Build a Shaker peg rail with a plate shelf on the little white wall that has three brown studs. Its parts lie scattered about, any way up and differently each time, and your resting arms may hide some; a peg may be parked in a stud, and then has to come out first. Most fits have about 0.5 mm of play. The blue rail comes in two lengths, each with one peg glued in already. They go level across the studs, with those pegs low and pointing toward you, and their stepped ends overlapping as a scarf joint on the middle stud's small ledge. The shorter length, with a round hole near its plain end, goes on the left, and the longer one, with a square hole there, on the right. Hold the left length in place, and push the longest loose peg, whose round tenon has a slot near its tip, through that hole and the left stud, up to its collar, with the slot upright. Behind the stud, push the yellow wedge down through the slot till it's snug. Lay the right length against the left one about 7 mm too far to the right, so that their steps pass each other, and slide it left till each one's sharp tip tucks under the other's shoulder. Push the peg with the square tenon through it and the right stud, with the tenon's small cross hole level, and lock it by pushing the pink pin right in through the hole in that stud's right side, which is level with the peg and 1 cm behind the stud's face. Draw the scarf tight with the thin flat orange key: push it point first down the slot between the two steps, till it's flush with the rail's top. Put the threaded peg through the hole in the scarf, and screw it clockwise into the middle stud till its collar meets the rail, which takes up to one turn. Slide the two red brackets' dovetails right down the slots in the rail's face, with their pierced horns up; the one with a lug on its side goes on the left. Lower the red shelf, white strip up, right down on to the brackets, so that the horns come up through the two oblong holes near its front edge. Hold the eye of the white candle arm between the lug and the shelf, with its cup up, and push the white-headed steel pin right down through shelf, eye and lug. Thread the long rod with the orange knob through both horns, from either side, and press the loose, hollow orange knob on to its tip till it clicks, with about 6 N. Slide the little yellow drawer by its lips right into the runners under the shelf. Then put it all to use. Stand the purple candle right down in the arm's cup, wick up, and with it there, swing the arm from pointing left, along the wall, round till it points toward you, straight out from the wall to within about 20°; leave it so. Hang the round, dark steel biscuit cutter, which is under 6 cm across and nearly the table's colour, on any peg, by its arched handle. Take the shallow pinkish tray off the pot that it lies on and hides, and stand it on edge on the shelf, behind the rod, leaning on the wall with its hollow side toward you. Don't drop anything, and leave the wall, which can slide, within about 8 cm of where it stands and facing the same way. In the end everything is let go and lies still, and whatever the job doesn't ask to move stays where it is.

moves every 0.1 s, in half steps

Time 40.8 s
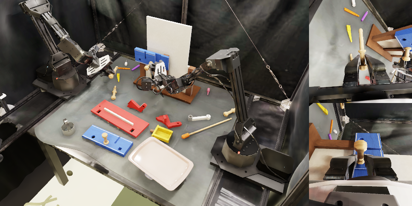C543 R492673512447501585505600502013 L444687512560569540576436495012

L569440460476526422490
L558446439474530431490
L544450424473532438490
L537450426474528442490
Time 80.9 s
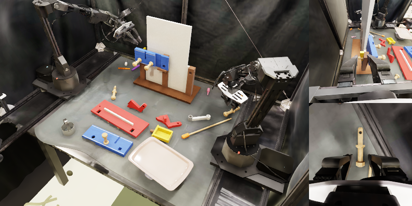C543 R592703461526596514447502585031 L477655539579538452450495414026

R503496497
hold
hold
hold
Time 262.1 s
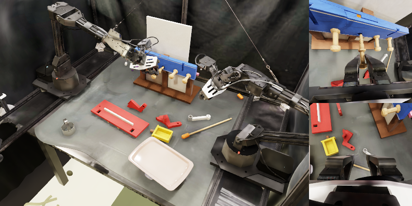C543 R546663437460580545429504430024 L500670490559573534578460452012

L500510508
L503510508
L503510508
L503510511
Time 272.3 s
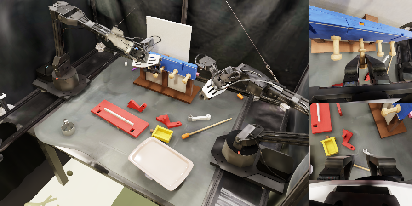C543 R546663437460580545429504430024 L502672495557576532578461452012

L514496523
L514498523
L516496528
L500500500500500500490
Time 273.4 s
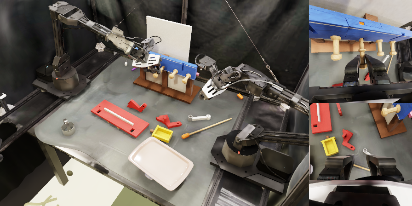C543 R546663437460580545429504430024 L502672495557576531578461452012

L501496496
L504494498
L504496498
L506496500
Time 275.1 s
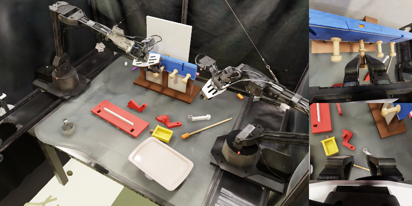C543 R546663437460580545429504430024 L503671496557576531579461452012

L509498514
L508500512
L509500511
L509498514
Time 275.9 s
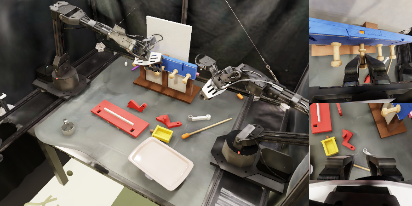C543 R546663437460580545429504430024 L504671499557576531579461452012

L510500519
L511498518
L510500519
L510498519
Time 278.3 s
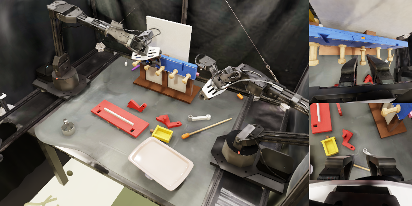C543 R546663437460580545429504430024 L501663500554575538582462458023

L487434491528462484500
L491454495539462484500
L489484482551462482500
L487494470561464477500
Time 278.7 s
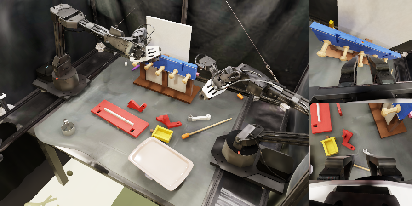C543 R546663437460580545429504430024 L498657499548557567587461470023

L485502448565472470500
L484502434566480465500
L490520442558490469500
L496534453551498473500
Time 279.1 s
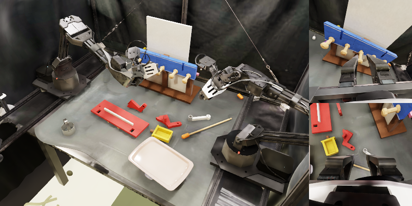C543 R546663437460580545429504430024 L496660489546520587583457466023

L507548477539504484500
L511556491532506494500
L507552498524508500500
L504544501518506500500
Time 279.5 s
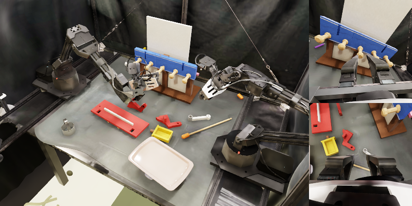C543 R546663437460580545429504430024 L498669487549503587580459456023

L501528501510504501500
L499514499506502500500
L497506500
L496504502
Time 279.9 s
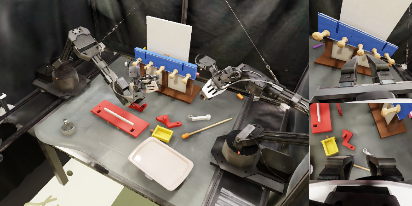C543 R546663437460580545429504430024 L498671487550501586580460454023

L496502502
L494502500
L496502502
hold
hold
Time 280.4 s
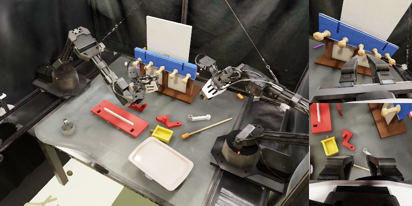C543 R546663437460580545429504430024 L498672487550500587580461454023

hold
hold
hold
L503500506501500501516
L505502510503500500516
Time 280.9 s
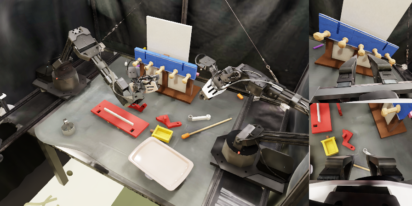C543 R546663437460580545429504430024 L498672487550500586580461454033

L508504512503502500510
L509504517
L510504519
L510502519
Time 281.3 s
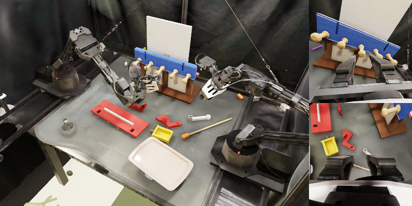C543 R546663437460580545429504430024 L499672489551499586579462453038

L509500514
L509498514
L509498514
L508498515
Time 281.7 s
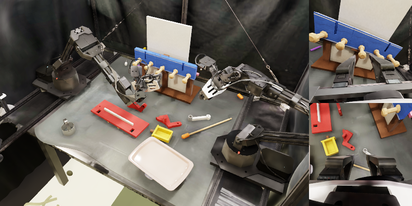C543 R546663437460580545429504430024 L500673491551499586579462453038

L506496511
L506496508
L506496505
L505494507
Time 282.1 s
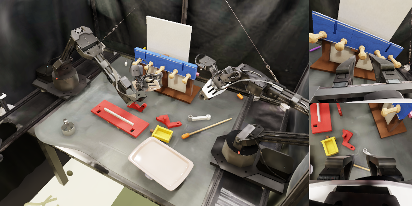C543 R546663437460580545429504430024 L501673493551499586580462453038

L503496506
L502494504
L503494503
L503494503
L503494503
L501494501
L501494501
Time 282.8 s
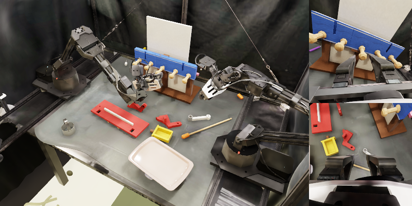C543 R546663437460580545429504430024 L501673493551499586580462453038

L500494500
L500494500
L500494500
L500496500
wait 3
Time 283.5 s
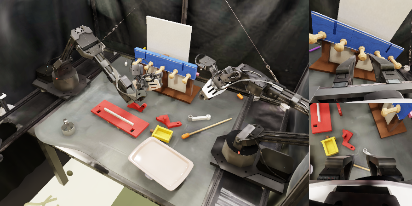C543 R546663437460580545429504430024 L501672493551499586579462453038

L500498500501500499462
L500500500501500499462
L500500500501500499475
L500500500500500500479
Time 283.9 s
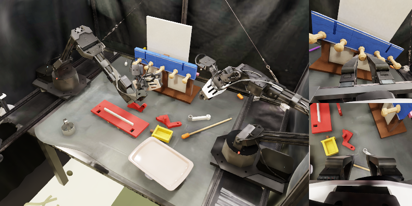C543 R546663437460580545429504430024 L501672493551499586579461453022

L500500500500500500479
L500500500500500500479
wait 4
L500500503
L502500507500498500490
L500500506517498526490
L500500506533498554490
L502500507542496570490
L503502506544496574490
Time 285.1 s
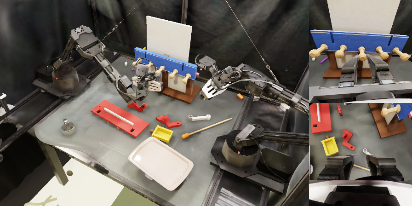C543 R546663437460580545429504430024 L501672493551499586586498449022

L503502506544496574490
L503504506544498574490
L503506506542498573490
L505506507543496571490
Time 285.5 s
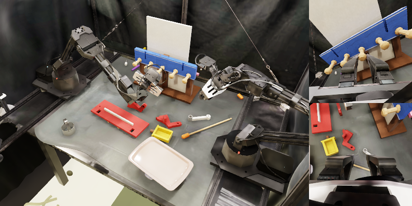C543 R546663437460580545429504430024 L502672493550499586575551457022

L505506507545496573490
L505506507545496573490
L505504507542496573490
L505504507542496573490
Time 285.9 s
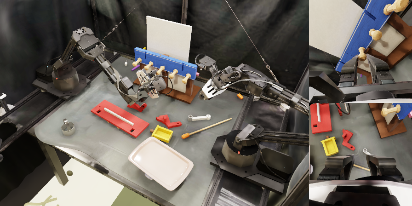C543 R546663437460580545429504430024 L503672493550499587541588477022

L505504507542498573490
L505504507543496571490
L505504507542496570490
L503504508543498571490
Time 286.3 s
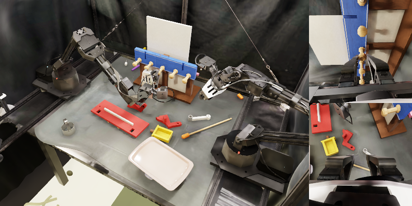C543 R546663437460580545429504430024 L503673492549499587496600504022

L503504508543498571490
L505506510542498573490
L505504510542498573490
L505504510542498573490
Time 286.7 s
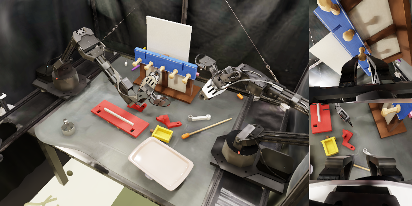C543 R546663437460580545429504430024 L503674492549498587452583529022

L505504510542498573490
L505504510542498573490
L505504510526498545490
L505506510512500519490
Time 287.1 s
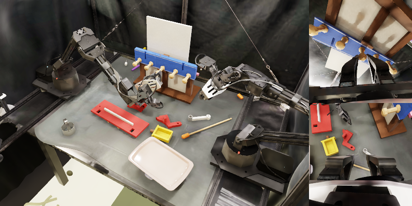C543 R546663437460580545429504430024 L503674493549497587427553543022

L503504508
L503506508
L503506508
L505504510
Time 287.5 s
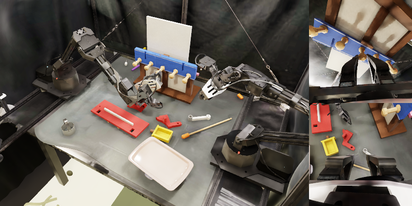C543 R546663437460580545429504430024 L503674493549497587426552543022

L503504508
L503504508
L503504508
L502502504500500500514
L500500497500500500512
L500500500500500500510
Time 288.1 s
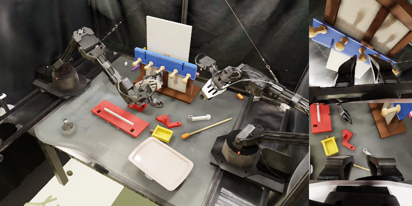C543 R546663437460580545429504430024 L504674494549497587426551544032

L498500493
L498504487
L501508484
L502512483
L502516480
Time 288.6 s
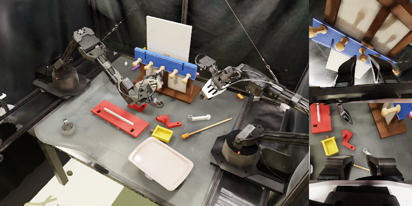C543 R546663437460580545429504430024 L504674494549497587426552544032

L503522479
L505522480497500500500
L506526478488502489500
L507528480482502478500
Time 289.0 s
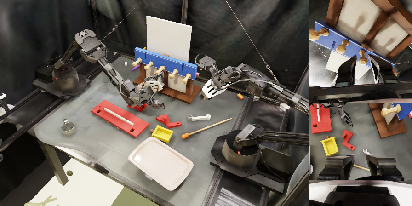C543 R546663437460580545429504430024 L505676493549497587428556542032

L509526481473502470500
L508522483467502465500
L508518483464502462500
L508516483463500461500
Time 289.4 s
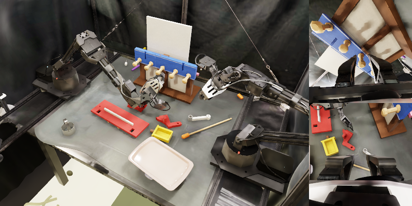C543 R546663437460580545429504430024 L507678492550503587443577530032

L504516477461494465500
L500518473459490471500
L498524469458486478500
L497530465458484481500
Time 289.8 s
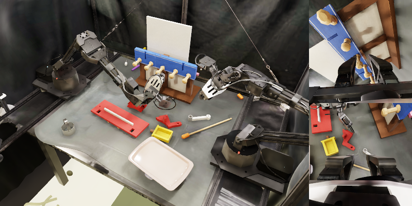C543 R546663437460580545429504430024 L508679490544515588456590507032

L494532459458482484500
L493532454457482485500
L492532447457482485500
L491532444457482485500
